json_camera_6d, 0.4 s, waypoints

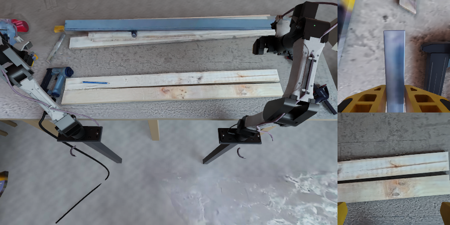R 417 -259 785, -1 -10 100, 100 3 1, 94. L -744 -256 1002, 5 27 96, 99 13 -9, 16. Camera 924, 2 -39 -92
{"right": {"position": [0.417, -0.259, 0.785], "rotation": [0.029, -0.995, -0.097, 1.000, 0.029, 0.008], "gripper": 0.094}, "left": {"position": [-0.744, -0.256, 1.002], "rotation": [0.148, -0.953, 0.263, 0.988, 0.128, -0.091], "gripper": 0.016}}

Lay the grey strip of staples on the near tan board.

{"right": {"position": [0.417, -0.259, 0.784], "rotation": [0.029, -0.995, -0.098, 1.000, 0.029, 0.008], "gripper": 0.094}, "left": {"position": [-0.619, -0.224, 0.940], "rotation": [0.631, -0.763, 0.140, 0.773, 0.605, -0.190], "gripper": 0.000}}
